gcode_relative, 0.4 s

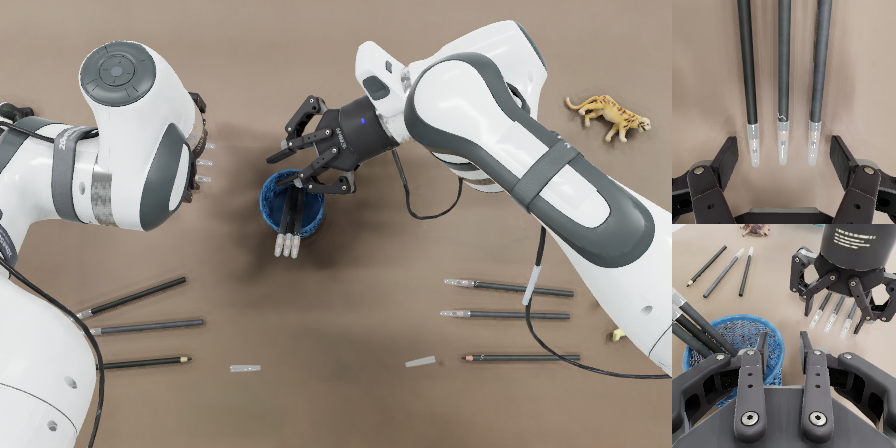R 606 78 102, -29 83 -47, 94 34 0, 32. L 641 212 13, 0 1 -100, 99 -13 -1, 80. Camera 437 13 883, 12 -1 -99, -1 -100 1

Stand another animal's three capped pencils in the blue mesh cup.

T1 G91 G1 X0.6 Y0.3 Z0.1 A0.0 B0.0 C0.0 S32.1
T2 G91 G1 X0.7 Y0.1 Z-1.1 A0.1 B0.0 C0.3 S80.6
